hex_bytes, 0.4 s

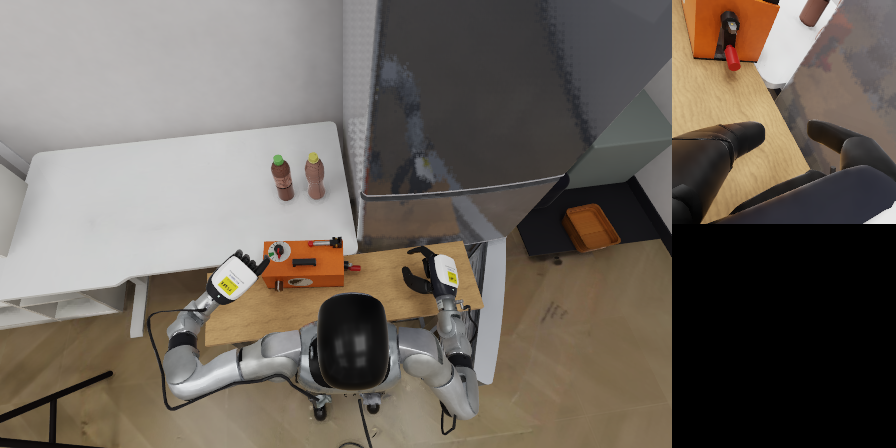R 209 1013 404, -73 44 52, 34 -43 84, 38, tips -19 97 189, -20 148 198, -18 101 111, -37 101 107, -57 105 101. L -213 933 368, 41 67 62, 65 -69 32, 38, tips 10 95 192, 12 149 197, 12 102 112, 31 108 109, 50 113 101. Camera 1120, -1 89 46, 100 1 0

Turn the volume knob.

82294660871A6E978C8EC8008008008008008008008008008008008008008008007587CE85C86E7B89BC909800800800800800800800800800800800800800800800
